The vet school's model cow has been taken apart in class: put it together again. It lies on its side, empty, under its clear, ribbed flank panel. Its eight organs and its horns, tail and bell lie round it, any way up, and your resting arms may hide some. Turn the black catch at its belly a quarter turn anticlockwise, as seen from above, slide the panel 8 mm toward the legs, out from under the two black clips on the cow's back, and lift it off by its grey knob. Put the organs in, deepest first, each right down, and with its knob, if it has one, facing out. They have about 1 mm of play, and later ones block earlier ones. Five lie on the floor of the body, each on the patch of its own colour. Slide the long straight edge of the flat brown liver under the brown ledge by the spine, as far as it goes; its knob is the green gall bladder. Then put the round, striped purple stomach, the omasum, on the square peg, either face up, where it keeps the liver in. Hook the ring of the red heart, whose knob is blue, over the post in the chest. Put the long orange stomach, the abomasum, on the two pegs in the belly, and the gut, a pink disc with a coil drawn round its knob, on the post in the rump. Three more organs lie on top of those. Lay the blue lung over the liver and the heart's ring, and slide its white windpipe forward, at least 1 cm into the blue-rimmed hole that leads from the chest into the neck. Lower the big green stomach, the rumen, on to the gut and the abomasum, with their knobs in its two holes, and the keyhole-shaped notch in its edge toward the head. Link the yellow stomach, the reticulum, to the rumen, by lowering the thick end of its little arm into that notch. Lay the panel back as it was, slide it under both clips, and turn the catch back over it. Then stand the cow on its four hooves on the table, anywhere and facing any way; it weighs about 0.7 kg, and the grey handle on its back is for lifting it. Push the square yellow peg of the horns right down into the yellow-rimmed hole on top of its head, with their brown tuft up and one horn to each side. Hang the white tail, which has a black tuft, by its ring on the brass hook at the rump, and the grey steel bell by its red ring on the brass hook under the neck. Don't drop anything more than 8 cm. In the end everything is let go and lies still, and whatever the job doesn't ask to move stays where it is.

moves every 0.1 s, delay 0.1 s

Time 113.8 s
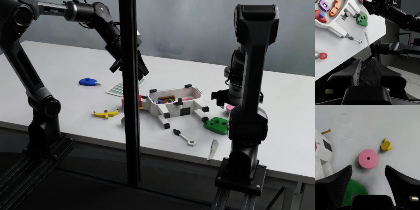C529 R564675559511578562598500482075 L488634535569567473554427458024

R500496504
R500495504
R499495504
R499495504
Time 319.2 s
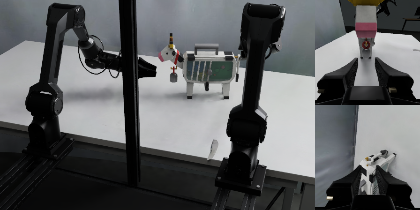C529 R572641593482570569499570429031 L495660599598521498498501400038

done
